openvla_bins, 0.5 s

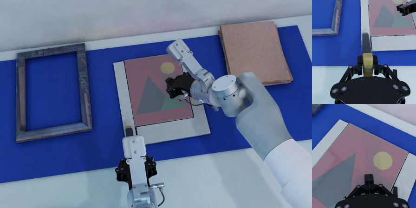R 39 -62 1147, -51 -18 84, 73 -62 31, 0. L -51 122 949, -16 -47 87, 98 -16 9, 19. Camera 1013, 0 -46 -89

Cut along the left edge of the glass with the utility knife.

128 128 128 128 128 128 2 127 127 131 128 128 128 0
